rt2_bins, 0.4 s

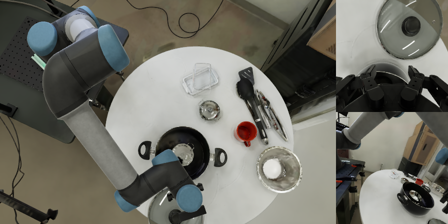R 713 -291 152, 0 0 -100, -75 -66 0, 70. Camera 624 -240 1179, -10 21 -97, 91 41 0

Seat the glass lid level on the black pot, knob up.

0 142 56 109 130 128 142 46
